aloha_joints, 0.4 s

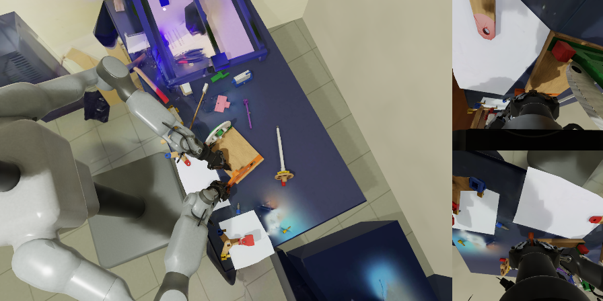R joints 15 41 -83 98 -73 21 -33, 539 -145 40, 46 19 -87, -38 93 0, 10. L joints 7 -65 60 -78 123 -24 10, 571 -84 30, 50 -50 -70, 78 61 12, 0. Camera 461 -308 1344, 9 23 -97, 93 -36 0
[0.127, -1.136, 1.051, -1.361, 2.155, -0.419, 0.166, 0.00, 0.266, 0.713, -1.450, 1.710, -1.275, 0.372, -0.580, 0.11]

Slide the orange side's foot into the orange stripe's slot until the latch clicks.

[0.130, -1.138, 1.054, -1.356, 2.152, -0.426, 0.164, 0.00, 0.267, 0.727, -1.445, 1.694, -1.267, 0.382, -0.577, 0.00]
